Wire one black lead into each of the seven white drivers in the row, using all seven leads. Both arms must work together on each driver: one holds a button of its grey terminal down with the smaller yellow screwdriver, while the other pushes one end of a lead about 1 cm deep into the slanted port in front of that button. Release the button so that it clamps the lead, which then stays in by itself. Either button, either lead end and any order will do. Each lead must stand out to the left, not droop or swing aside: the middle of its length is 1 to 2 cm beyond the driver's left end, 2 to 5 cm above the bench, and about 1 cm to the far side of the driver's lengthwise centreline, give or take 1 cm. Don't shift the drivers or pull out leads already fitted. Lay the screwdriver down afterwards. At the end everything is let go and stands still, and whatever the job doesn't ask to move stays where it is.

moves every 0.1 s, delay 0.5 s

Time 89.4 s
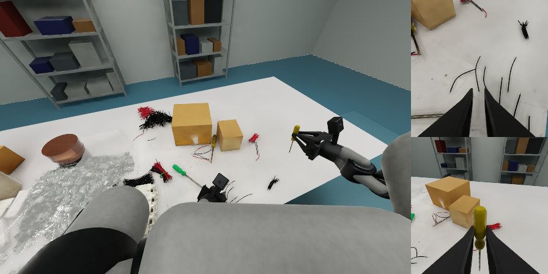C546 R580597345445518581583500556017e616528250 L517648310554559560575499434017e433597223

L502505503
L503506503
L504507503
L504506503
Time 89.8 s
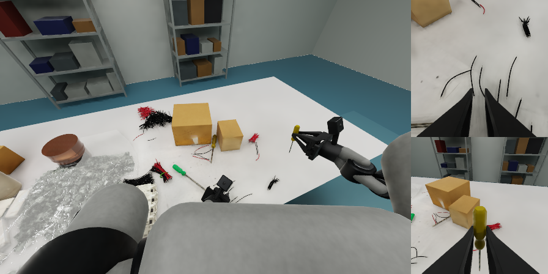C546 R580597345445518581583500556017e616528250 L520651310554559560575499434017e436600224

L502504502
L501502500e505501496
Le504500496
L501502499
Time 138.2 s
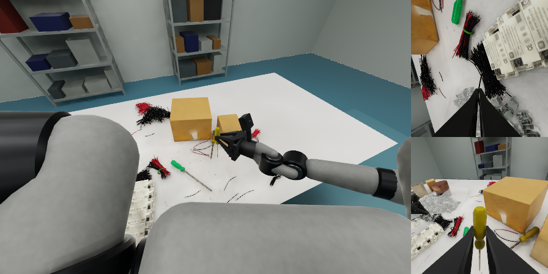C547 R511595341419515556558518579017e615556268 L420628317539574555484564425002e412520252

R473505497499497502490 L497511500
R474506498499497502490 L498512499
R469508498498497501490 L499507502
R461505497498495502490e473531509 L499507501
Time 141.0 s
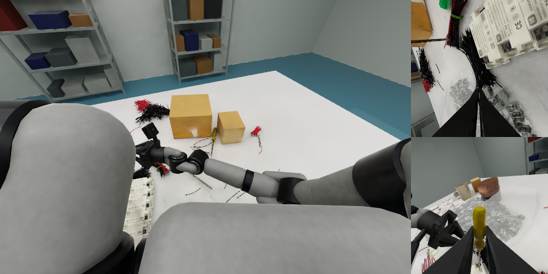C546 R431604329402505517517535592017e558591284 L414630314534573560482567428002e411521251

R496508496
R496507495
R495506496
R496506496
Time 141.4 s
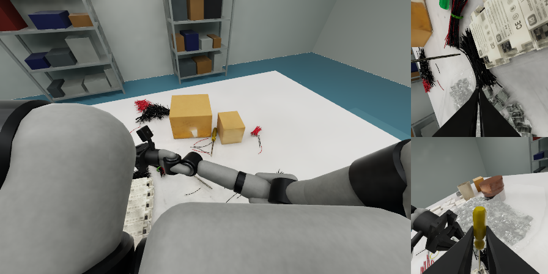C546 R426606328401503514515536592017e553592284 L414630314534573560482567428002e411521251

R497506496
R497504496
R497501497
R498499497
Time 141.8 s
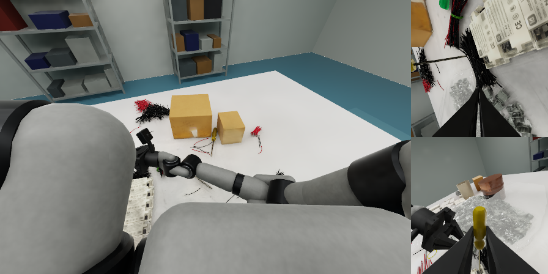C546 R425609328401504514515536592017e552593283 L414630314534573560482567428002e411521251

R498499497
R498500497
R499500497
R499500498
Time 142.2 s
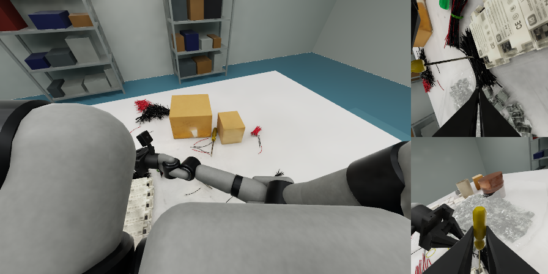C546 R425611327401504515515536592017e551593283 L414630314534573560482567428002e411521251

hold
hold
hold
R499503499 L502503500500500500500
R498507498 L504505500
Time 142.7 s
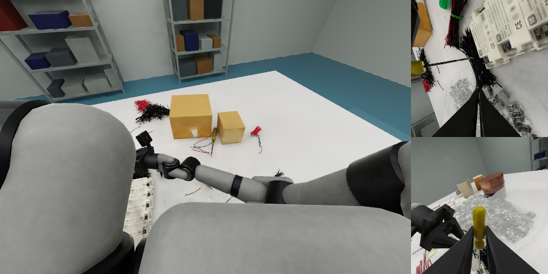C546 R424610327401503514514536592017e551593283 L414630314534573560482567428002e411521251

R498509497 L506506501
R499510497 L508507500
R499509497 L509507500
R499507498 L507506499
R499504499 L506504499
L504504498
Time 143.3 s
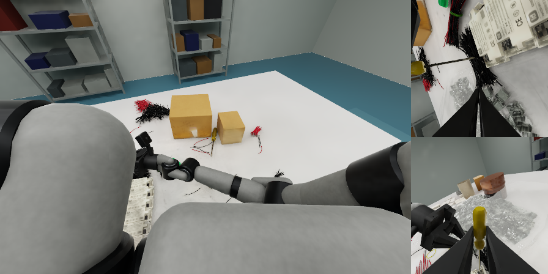C546 R424611326401502514514536592017e550594282 L413630315533573560482567428002e411521251

L503503498
R500502500 L503503498
R501503500 L503503498
R500502500 L503503498
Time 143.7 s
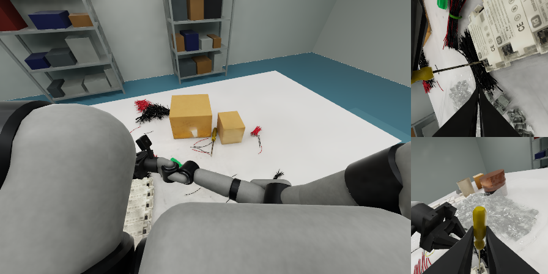C546 R423614325401503514514536592017e549594282 L415631315533573560482568429002e411522252

R500502500 L502502499
R500502500
hold
hold
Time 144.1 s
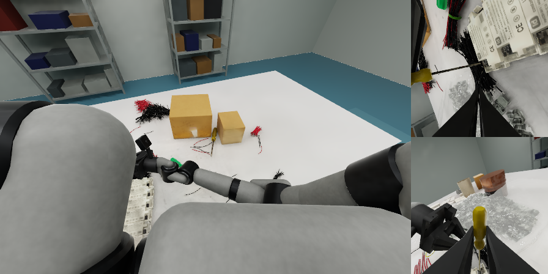C546 R423613325401503514514536592017e549594282 L415632315533573560482568428002e410522252

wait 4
R502502500
R503502500
R503502501
R502501501
hold
hold
hold
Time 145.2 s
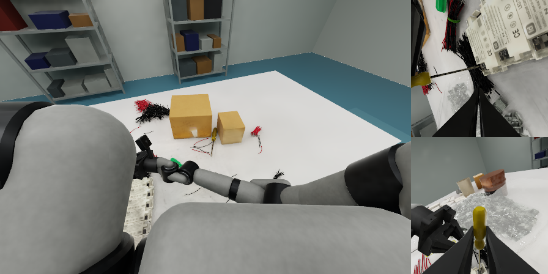C546 R423614325401503514514536592017e549594282 L416632314534573560482567428002e410522252

hold
hold
hold
hold
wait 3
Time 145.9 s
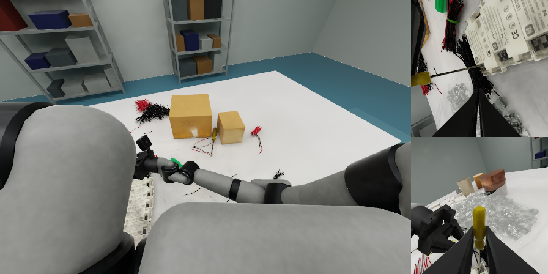C546 R424614325401503514514536592017e549594282 L416632314534573559483567428002e410523252

hold
R499503501 L499503502
R499505503 L498504504
R499504503 L497504502
R499503503 L498503501
L497502500
L497502500
L497502500
L497502500
L498502500
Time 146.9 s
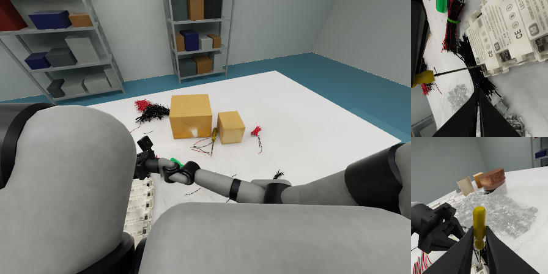C546 R424615326401503513513537592017e549594282 L417633315534572560482567428002e410523252

hold
hold
hold
hold
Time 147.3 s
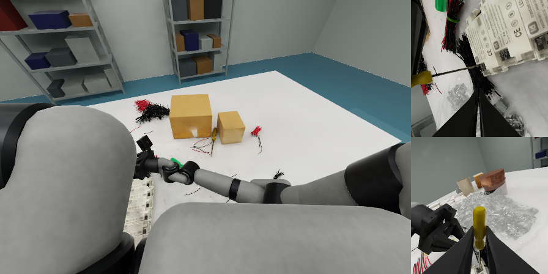C546 R424615326401503513514536592017e549594282 L416633315534573560482567428002e410523252

hold
R501502499 L501502500
R501503499 L502503500
R501505499 L502503500
R500508499 L502503500
R500508499
R500505499
R501504499
R501505499
R501504499
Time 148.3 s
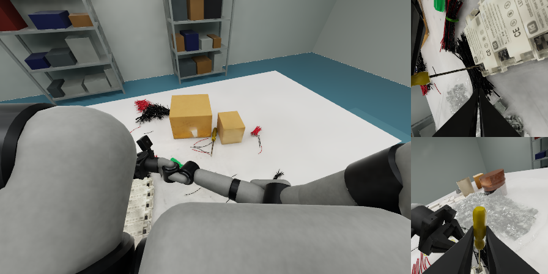C546 R424615326401502514514536592017e549594282 L416634315534573559482567428002e410524253

R501504499
R500503499
R500502499
R500502500
R500502500
R500502499
R500502500
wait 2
R500502500
R500502500
R500502500
R501504499 L500499500
R501507498 L500497499
R501506499 L500497500
R501505500 L501498501
R501504500
R501504500
R501504500
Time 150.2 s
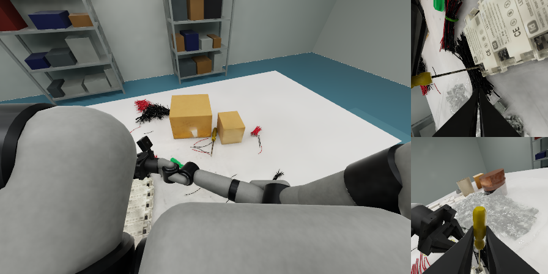C546 R423616326401502514513536592017e548594281 L416634315534573560482567428002e410524253

R501504500
R501503500
R501503500
R501503500
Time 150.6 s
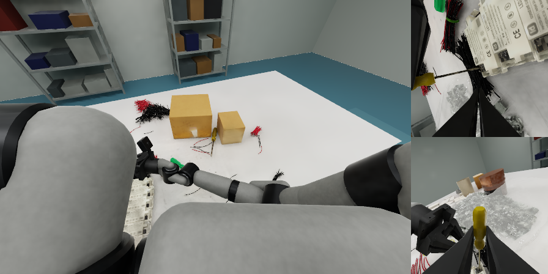C546 R423616326401502514514536592017e548595281 L417633315534573560482567428002e410524252

R500503500
R501503500
R501503500
R500502500
R500502500
R500503500
R500503500
R500502500
R500502500 L501504500
R500502500 L502507500
R500502500 L502507500
R500502500 L501505500
R500502500 L500504499
R500502500 L500504499
R500502500 L500503499
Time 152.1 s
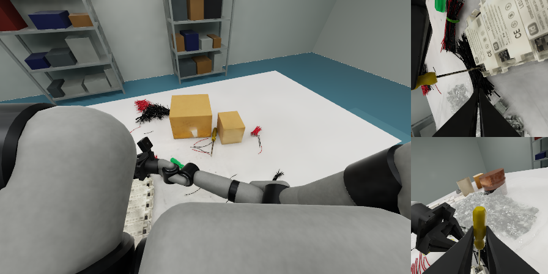C546 R423616326401502514513536592017e548595281 L416633315534573560482567428002e410523252

R500502500 L500503499
R500502500 L500503499
R500502500 L500503499
L500502499
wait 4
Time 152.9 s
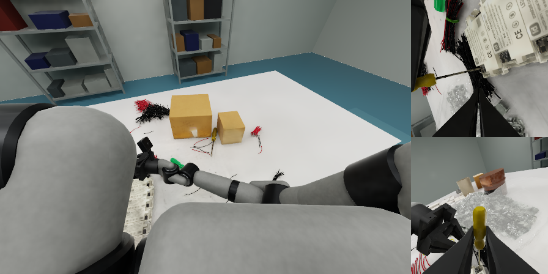C546 R423616326401502514513536592017e548595281 L417634315534573560482567428002e410524253

R501502499
L502503500
L504504500
L505505500
L507504501
L508502500500499504500
L507501499500497510500
L507501497498497512500
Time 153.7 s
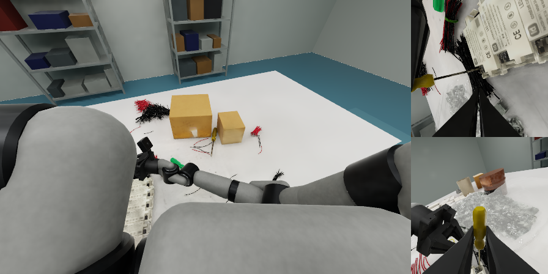C546 R423616326401502514513536592017e548595281 L417634315533573560482567428002e410524253

L507501498498497511500
L505501498499499506500
L505501498
L504502498
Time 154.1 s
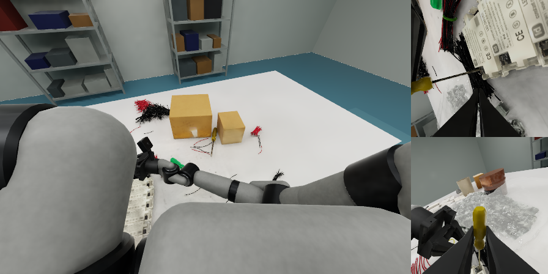C546 R423616326401502514513536592017e548595281 L418635316528574562481567429002e410524252

L504502498
L504502498
L504502498
L504502498
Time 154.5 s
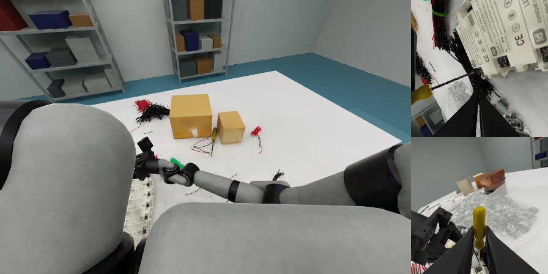C546 R424616326401502514513536592017e548595281 L418634316515577562475564427002e411521250

L504502499
L503502500
L503502500
L503501501
L503501501
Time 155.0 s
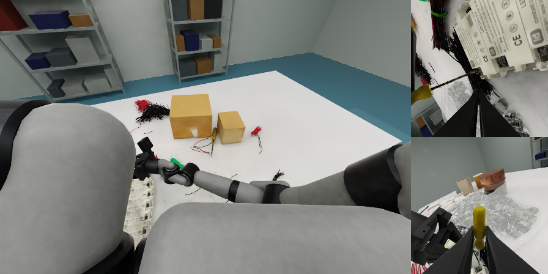C546 R424616326401502514513536592017e548595281 L418635315515577562475564427002e411521250

L502502501
L502502500
L496501501
L496500501
L496500501
L497500501500499506500
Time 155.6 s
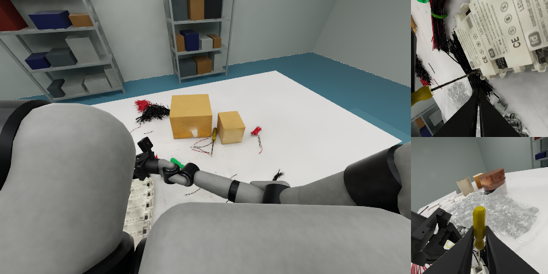C546 R424616326401502514513536592017e548595281 L420635315517577561475563427002e411521250

L498499501498500510500
L500500500498500507500
hold
hold
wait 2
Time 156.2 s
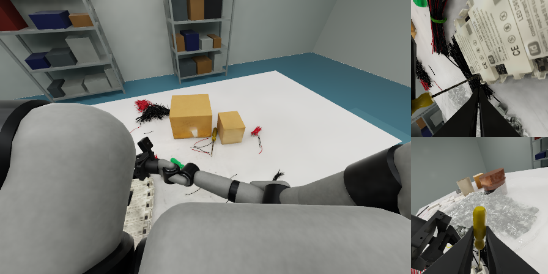C546 R424616326401502514513536592017e548595281 L420635315514578561472562427002e411521250

hold
hold
hold
R498499501
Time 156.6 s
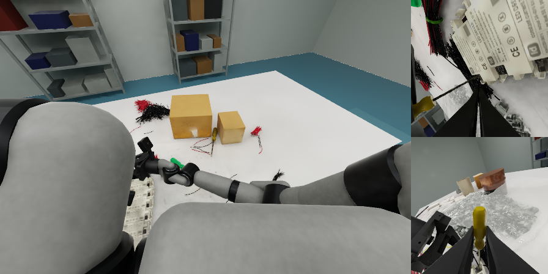C546 R424616326401502514513536592017e548595281 L421635315511579560469560426002e411520250

R497497501
R496496501
R496494502
R496492503
R495490504
R496487503 L499501500500500500514
R496484503 L499501500500500500508
R497480503 L500498499
R497477504 L501495497
